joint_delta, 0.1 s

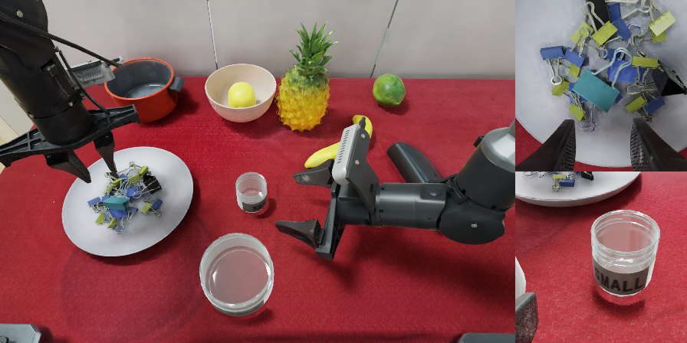R joints 17 121 -20 -52 -67 -7, 234 -68 58, 30 85 -43, 94 -33 0, 86. L joints -16 94 -51 -1 52 -46, 252 221 115, -2 1 -100, 48 -88 -2, 30. Camera -2 -22 458, 59 2 -81, 2 -100 -1

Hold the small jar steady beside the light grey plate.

R552532440544516529499 L500500500500500500499
